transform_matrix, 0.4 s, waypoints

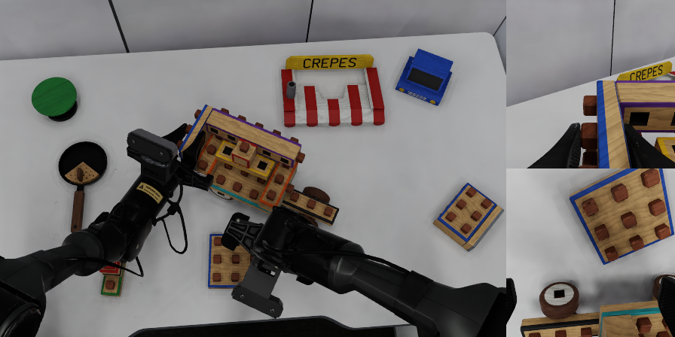R 239 -52 115, 19 3 -98, 46 88 12, 99. L 433 64 157, 85 -46 -25, -48 -88 0, 27. Camera 24 -13 940, 40 -2 -92, -6 -100 0
right matrix: -0.866 0.463 0.191 0.239 0.477 0.878 0.033 -0.052 -0.153 0.120 -0.981 0.115; gripper: 0.099
left matrix: 0.224 -0.479 0.849 0.433 -0.121 -0.878 -0.463 0.064 0.967 0.001 -0.254 0.157; gripper: 0.027

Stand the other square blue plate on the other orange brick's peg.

right matrix: -0.964 0.093 0.250 0.242 0.091 0.996 -0.021 0.000 -0.251 0.002 -0.968 0.068
left matrix: 0.223 -0.479 0.849 0.433 -0.120 -0.878 -0.464 0.064 0.967 0.001 -0.253 0.157; gripper: 0.000
